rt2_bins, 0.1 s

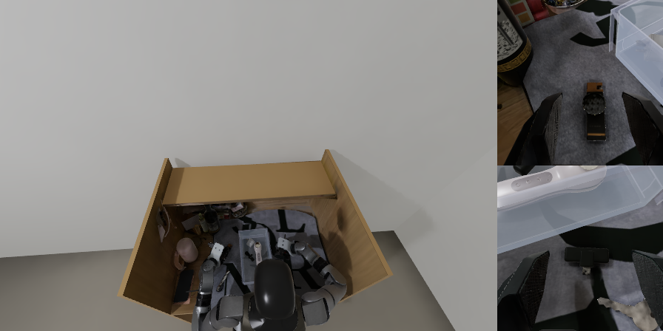R 293 -66 47, 22 70 -68, 97 -25 6, 64. L 281 215 98, 78 -30 -55, -41 -91 -9, 49. Camera -93 65 1111, 69 2 -72, 1 -100 -2

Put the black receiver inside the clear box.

0 129 130 121 128 133 127 54 128 128 128 128 128 128 101
